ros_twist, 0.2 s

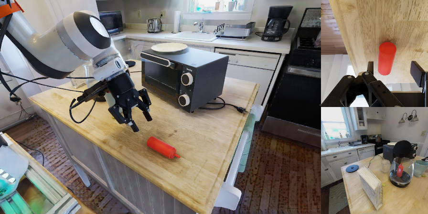R 323 -296 80, -4 -53 -84, 100 -8 0, 60. Camera 33 -565 399, 69 47 -55, 54 -84 -4

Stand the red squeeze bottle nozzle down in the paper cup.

twist: {linear: {x: 0.000, y: -0.031, z: -0.044}, angular: {x: 0.00, y: 0.00, z: 0.00}}
gripper: {position: 0.061}
